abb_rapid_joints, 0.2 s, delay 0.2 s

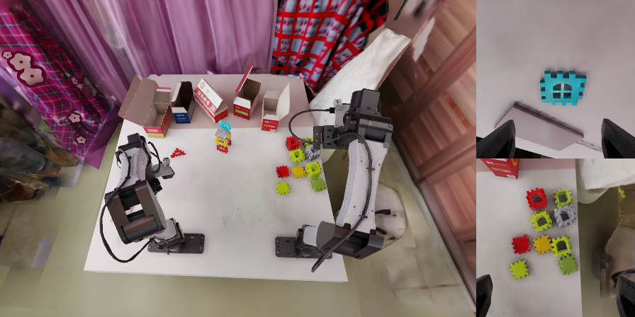R joints -12 78 98 -84 -5 -11, 278 -272 294, 44 1 -90, 2 -100 0, 98. L joints 24 82 53 -64 -13 75, 181 353 71, -14 19 -97, -78 -62 -1, 69. Camera -140 3 944, 47 1 -88, 4 -100 0
T_ROB_R: MoveAbsJ [-11.8,78.0,97.6,-83.8,-5.3,-11.4], vmax, fine, tool0;
T_ROB_R: g_MoveTo 98.1;
T_ROB_L: MoveAbsJ [23.8,82.2,53.0,-63.7,-13.3,75.0], vmax, fine, tool0;
T_ROB_L: g_MoveTo 69.3;

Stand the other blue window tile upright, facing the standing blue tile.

T_ROB_R: g_MoveTo 98.2;
T_ROB_L: MoveAbsJ [23.4,83.7,49.1,-59.9,-16.4,75.6], vmax, fine, tool0;
T_ROB_L: g_MoveTo 69.9;
